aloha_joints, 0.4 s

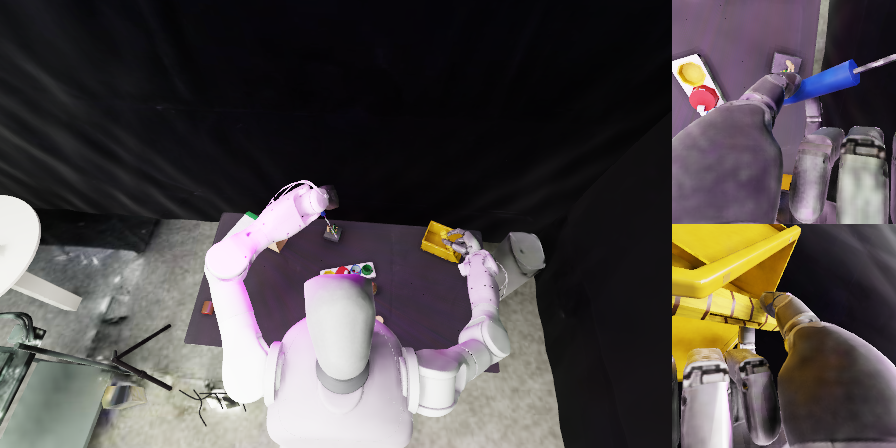R joints 45 -48 52 46 -69 11 5, 584 -416 85, 42 71 -56, -73 64 25, 21, tips -42 -81 197, -42 -111 197, -25 -78 97, -4 -80 91, 14 -84 82. L joints 109 -25 -18 69 -128 24 22, 603 98 248, 27 39 -88, 71 -70 -9, 14, tips -39 90 190, -40 115 191, -22 83 95, -3 85 90, 15 90 78. Camera -93 -1 1357, 50 3 -87, 4 -100 -1
[1.904, -0.433, -0.307, 1.206, -2.231, 0.411, 0.378, 0.14, -0.039, 0.090, 0.190, -0.040, 0.115, 0.191, -0.022, 0.083, 0.095, -0.003, 0.085, 0.090, 0.015, 0.090, 0.078, 0.786, -0.836, 0.909, 0.800, -1.209, 0.195, 0.093, 0.21, -0.042, -0.081, 0.197, -0.042, -0.111, 0.197, -0.025, -0.078, 0.097, -0.004, -0.080, 0.091, 0.014, -0.084, 0.082]

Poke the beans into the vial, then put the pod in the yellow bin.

[1.904, -0.433, -0.307, 1.206, -2.231, 0.411, 0.378, 0.00, -0.039, 0.090, 0.190, -0.040, 0.114, 0.191, -0.022, 0.083, 0.095, -0.003, 0.085, 0.090, 0.015, 0.090, 0.078, 0.798, -0.817, 0.899, 0.759, -1.222, 0.194, 0.118, 0.04, -0.042, -0.081, 0.197, -0.042, -0.111, 0.197, -0.025, -0.078, 0.097, -0.004, -0.080, 0.091, 0.014, -0.085, 0.082]
